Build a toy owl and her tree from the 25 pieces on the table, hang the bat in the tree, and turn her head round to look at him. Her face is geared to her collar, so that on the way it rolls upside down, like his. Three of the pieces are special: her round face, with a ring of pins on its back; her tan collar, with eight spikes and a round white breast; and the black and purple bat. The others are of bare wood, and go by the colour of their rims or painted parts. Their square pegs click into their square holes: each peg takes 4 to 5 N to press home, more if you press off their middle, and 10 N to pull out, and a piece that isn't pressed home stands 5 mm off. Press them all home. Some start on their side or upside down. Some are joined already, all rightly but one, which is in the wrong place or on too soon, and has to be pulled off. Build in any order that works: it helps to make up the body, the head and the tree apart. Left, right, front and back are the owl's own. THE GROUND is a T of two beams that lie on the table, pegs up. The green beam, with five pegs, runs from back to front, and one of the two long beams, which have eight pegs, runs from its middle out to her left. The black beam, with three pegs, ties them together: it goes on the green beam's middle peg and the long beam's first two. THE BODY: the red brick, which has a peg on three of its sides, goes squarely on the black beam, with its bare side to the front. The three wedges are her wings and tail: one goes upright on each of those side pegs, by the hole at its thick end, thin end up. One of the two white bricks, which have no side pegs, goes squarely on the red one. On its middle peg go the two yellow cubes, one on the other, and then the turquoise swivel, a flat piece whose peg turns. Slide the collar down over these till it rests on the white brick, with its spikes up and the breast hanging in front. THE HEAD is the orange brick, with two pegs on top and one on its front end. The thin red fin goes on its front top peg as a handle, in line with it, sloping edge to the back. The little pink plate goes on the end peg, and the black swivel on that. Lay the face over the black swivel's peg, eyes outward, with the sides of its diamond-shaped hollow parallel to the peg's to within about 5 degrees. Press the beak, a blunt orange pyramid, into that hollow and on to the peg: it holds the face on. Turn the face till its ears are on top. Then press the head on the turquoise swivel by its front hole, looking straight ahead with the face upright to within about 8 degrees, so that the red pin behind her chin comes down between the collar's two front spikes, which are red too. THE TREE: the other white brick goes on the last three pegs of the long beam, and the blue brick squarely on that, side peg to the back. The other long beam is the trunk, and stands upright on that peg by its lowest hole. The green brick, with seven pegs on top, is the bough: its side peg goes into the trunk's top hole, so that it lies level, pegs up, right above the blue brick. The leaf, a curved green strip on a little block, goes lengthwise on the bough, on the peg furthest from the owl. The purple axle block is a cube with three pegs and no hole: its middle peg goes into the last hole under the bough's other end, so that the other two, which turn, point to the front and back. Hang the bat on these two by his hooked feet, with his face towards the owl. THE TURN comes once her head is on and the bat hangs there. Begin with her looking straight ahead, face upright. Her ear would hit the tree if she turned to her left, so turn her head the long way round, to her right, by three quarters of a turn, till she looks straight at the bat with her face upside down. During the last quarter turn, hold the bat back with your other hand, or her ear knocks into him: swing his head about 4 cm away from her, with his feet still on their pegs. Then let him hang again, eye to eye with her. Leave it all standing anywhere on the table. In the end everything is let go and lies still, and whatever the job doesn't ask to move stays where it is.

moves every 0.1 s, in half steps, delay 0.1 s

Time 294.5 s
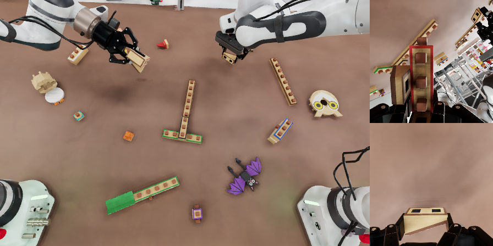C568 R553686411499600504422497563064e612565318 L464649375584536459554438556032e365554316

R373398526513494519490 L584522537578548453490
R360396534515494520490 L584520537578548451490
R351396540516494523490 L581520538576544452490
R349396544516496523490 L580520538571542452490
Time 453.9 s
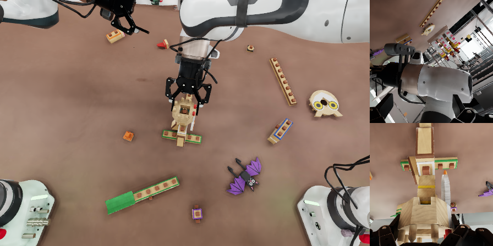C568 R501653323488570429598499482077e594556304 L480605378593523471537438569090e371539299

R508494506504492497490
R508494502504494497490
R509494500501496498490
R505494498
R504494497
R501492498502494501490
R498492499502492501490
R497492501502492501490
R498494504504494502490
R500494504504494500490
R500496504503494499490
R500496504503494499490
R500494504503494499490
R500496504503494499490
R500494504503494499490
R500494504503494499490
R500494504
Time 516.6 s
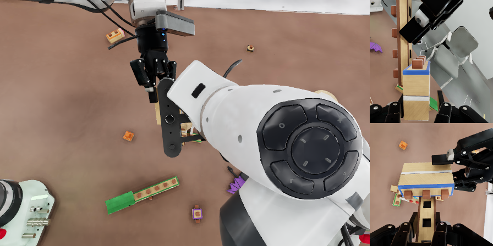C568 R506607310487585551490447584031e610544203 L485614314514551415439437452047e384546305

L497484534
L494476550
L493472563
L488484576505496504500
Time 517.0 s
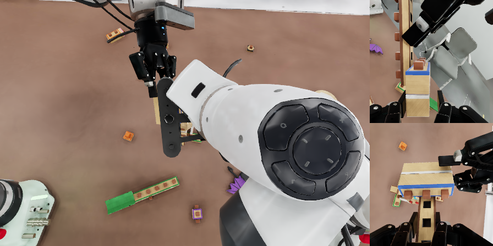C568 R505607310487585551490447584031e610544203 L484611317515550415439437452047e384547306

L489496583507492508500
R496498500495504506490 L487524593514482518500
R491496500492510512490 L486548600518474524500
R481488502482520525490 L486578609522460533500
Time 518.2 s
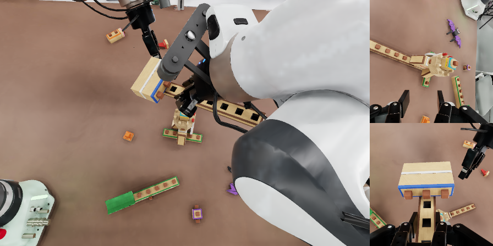C568 R497599314460587529552495585031e610539211 L480640364537576446513439422047e383552312

R456498561426566549490 L467614613520428527500
R460506567426568545490 L469602603518434522500
R464510572423568541490 L474590592516440517500
R467522575422570538490e499464634 L481568568512454512500
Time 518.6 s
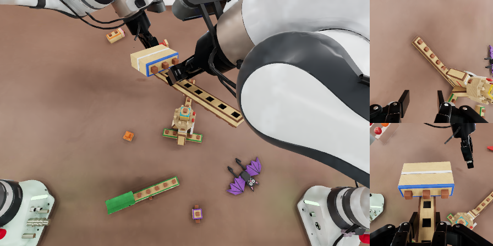C568 R493598323447583517574536556031e608534223 L477656380543584467548448429047e384553313

R467528579421570536490 L485550550509466509500
R470542583420570533490 L490526531506480505500
R472550584418570532490 L491512518507488503500
R477560586419570531490 L492502512508494502500
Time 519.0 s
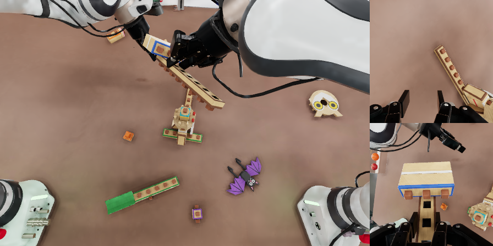C568 R493603335438578510578562508031e608530238 L476664387544586476561451437047e385555314

R479566587420572529490 L494500508506496501500
R483576587419572526490 L492500507506498501500
R486582586419572526490 L491500505506498501500
R493594585421572522490 L492500503
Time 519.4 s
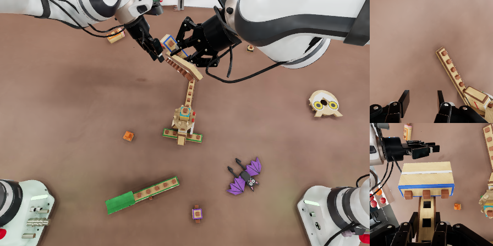C568 R494613348432573508563563454031e610529257 L476664388545587478562452438047e385555314

R498602585422572521490 L492498498
R505614582423570517490 L493494497
R510624578424570515490 L495492496
R513630570428570512490 L497490496
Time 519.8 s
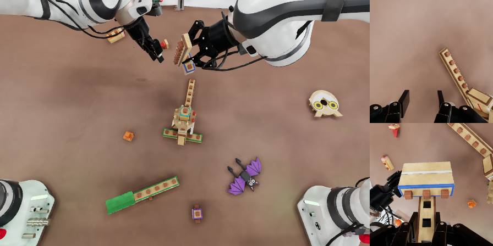C568 R499628362430570510530542414031e615533278 L475665389544587479563454437047e385554314

R514634564433568511490 L499494497
R509628551444558507490
R504620539453550506490
R492596523466534506490
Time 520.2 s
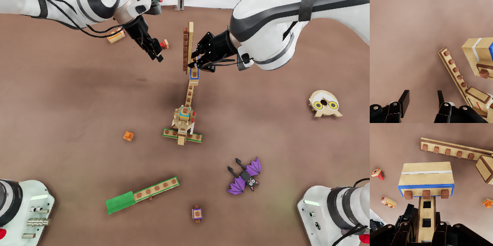C568 R506648372432572512496513401031e616540293 L475664388544588480563454437047e385553313

R481578511477520507490
R475552501486510507490
R472536498490504506490
R471522495495502506490
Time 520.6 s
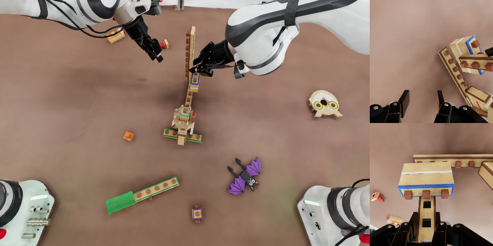C568 R508659375432573513484502401031e615545301 L475664388544587480562454437047e385553313

R472516493496500505490
R473512492
R474510490
R476508491
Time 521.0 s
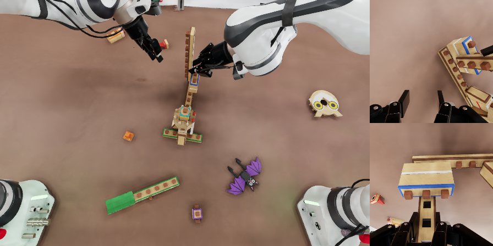C568 R508660375432572513483501402031e615547303 L475664388544587480562454437047e385553313

R476510491
R476510491
R476510491
R479510492
R485506495
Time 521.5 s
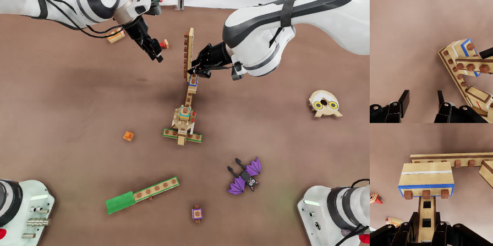C568 R506661375432572512483501401031e615547303 L475664388544587480562454437047e385553313

R492502498
R496498500
R500496500 L503500504
R501496498 L503498504
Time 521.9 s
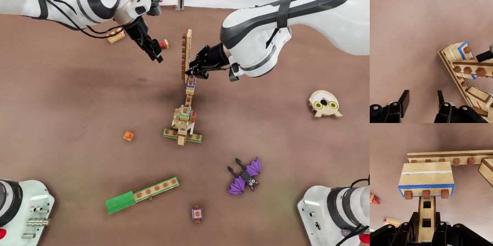C568 R504662374431572511483499401031e614549305 L475664388544587480562454437047e385553313

R504496497 L503498504
R504498497
R505498498
R507500499
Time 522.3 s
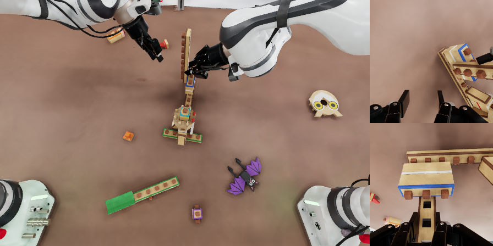C568 R504662374431571512483499401031e614549305 L475664389544587480562454437047e385553313

R505500498
R505500498
R503502495
R503502495
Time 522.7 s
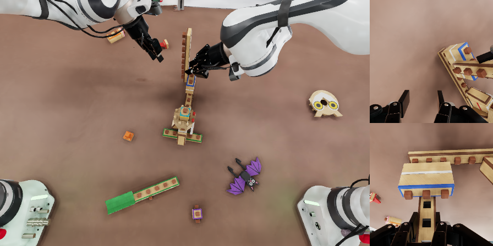C568 R504661375431571512483500401031e615549305 L475664389544587480562454437047e385553313

R503502495
R503502495
R502500496
hold
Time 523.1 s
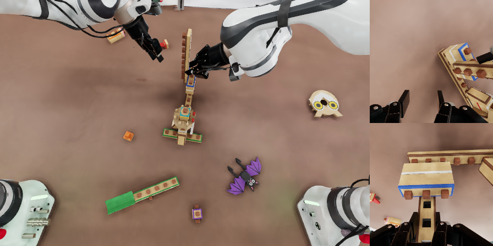C568 R504662374431571512483500401031e615549305 L475664389544587480562454437047e385553313

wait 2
R503502499
R503506499498500499490
R503510499
R502512501
R502512501
R501512503
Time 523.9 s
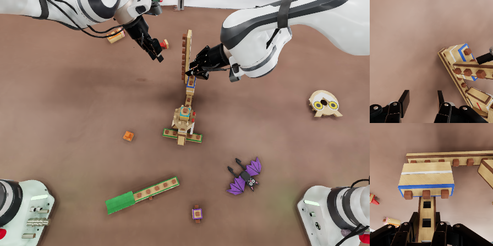C568 R505662374431572511483500401031e615549305 L475664389544587480562454437047e385553313

R500512504
R500510504
R500510504
R499510506
R499510506
R499508506
R497506505
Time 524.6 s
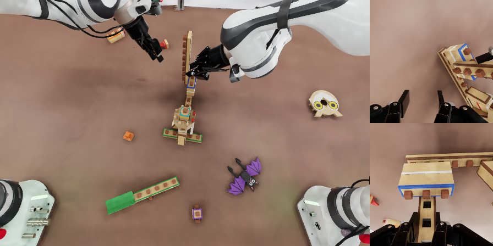C568 R505663374431572511483499401031e615549305 L475664388544587480562454437047e385553313

R496504505
R494500504
R493498506
R493496506
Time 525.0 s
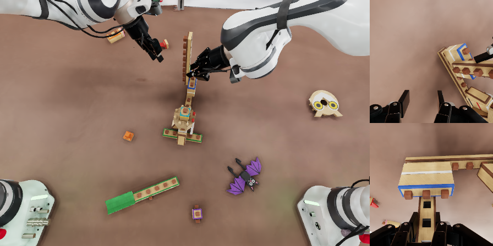C568 R505664374431572511483499401031e615549306 L475664388544587480562454437047e385553313

R494496504
R495498502
hold
hold
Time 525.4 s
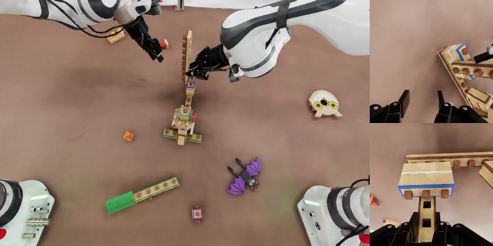C568 R505663374431572511483499401031e615549306 L475664388544587480562454437047e385553313

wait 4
R503502499
R501504498
R501506498
R502508501
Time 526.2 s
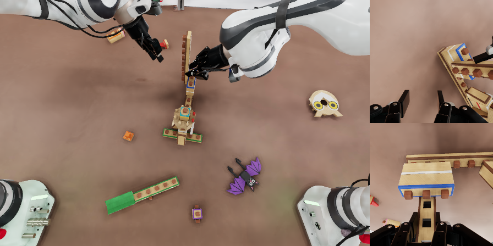C568 R504664374431572511483499401031e614550306 L475664388544587480562454437047e385553313

R502508501
R502508501
R502508501
R502510501
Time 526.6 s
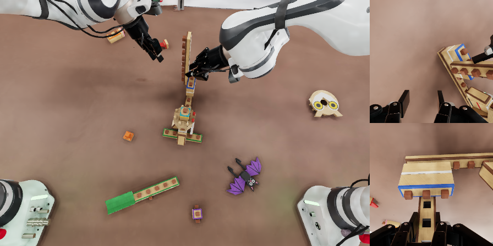C568 R504665374431572511483498401031e614550306 L475664388544587480562454437047e385553313

R503510499
R504512497
R504508497
R504506497
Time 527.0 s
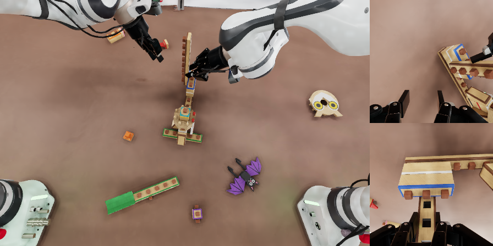C568 R505666374431572511483498401031e614551307 L475664388544587480562454437047e385553313

R504504497
R504504497
R504504497
R504504497
R504504497
R504504497
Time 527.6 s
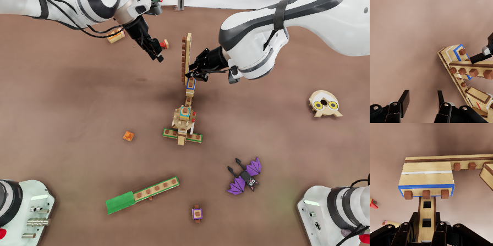C568 R504666374431572511483499401031e614551307 L475664388544587480562453437047e385553313

R505504498
R505504498
R506510496
R507518494499500497490
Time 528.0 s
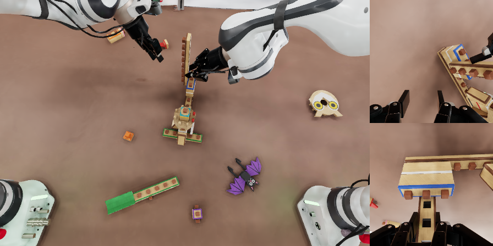C568 R504666374431571511483499401031e615551307 L475664388544587480562453437047e385553313

R511526492
R513534491497500496490
R517540488496500494490
R519548487494500493490
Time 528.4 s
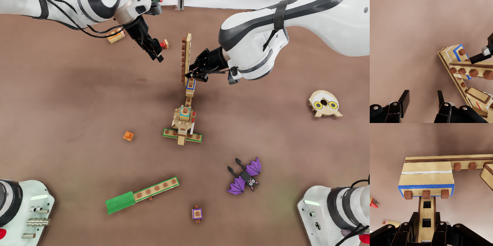C568 R504666374431571512483500401031e615551308 L475664388544587480562453437047e385553313

R523554484494498493490
R526560483494498493490
R526564481493498492490
R529568481494498490490
